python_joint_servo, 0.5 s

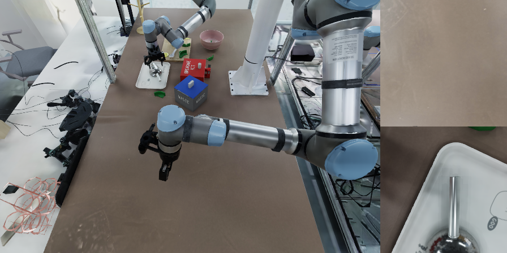R joints 45 -26 50 -80 119 -58, 664 -65 86, 0 -1 -100, 92 39 0, 88. L joints -92 -84 -104 -90 -133 7, 475 804 275, 11 5 -99, -21 -97 -7, 87. Camera 377 1125 1005, 2 -58 -81, -100 -3 0
right.servo_j([0.780, -0.447, 0.875, -1.396, 2.074, -1.021])
right.gripper.move(0.088)
left.servo_j([-1.599, -1.474, -1.820, -1.565, -2.325, 0.128])
left.gripper.move(0.087)

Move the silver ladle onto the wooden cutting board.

right.servo_j([0.760, -0.421, 0.815, -1.344, 2.067, -0.997])
right.gripper.move(0.048)
